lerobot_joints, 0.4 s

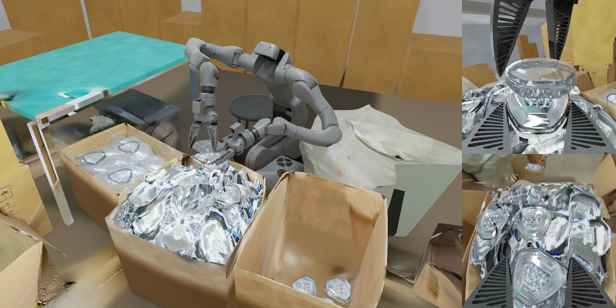R joints 63 -16 -100 -76 165 -42 -58, 611 107 702, 42 25 -87, 34 -94 -10, 110. L joints 55 51 22 -146 -44 32 42, 573 117 626, 97 -19 -16, -22 -96 -19, 114. Camera 1476 1079 1552, -61 -56 -56, -68 73 0
{"right_j1.pos": 63.1, "right_j2.pos": -16.2, "right_j3.pos": -99.6, "right_j4.pos": -75.7, "right_j5.pos": 164.8, "right_j6.pos": -42.4, "right_j7.pos": -58.4, "right_grip.pos": 92, "left_j1.pos": 54.6, "left_j2.pos": 51.4, "left_j3.pos": 22.4, "left_j4.pos": -146.4, "left_j5.pos": -44.1, "left_j6.pos": 32.3, "left_j7.pos": 41.7, "left_grip.pos": 95}

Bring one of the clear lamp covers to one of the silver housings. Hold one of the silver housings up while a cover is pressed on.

{"right_j1.pos": 65.5, "right_j2.pos": -14.6, "right_j3.pos": -105.2, "right_j4.pos": -75.7, "right_j5.pos": 165.4, "right_j6.pos": -40.3, "right_j7.pos": -53.5, "right_grip.pos": 82, "left_j1.pos": 55.2, "left_j2.pos": 50.4, "left_j3.pos": 21.8, "left_j4.pos": -146.5, "left_j5.pos": -43.3, "left_j6.pos": 33.0, "left_j7.pos": 41.0, "left_grip.pos": 62}
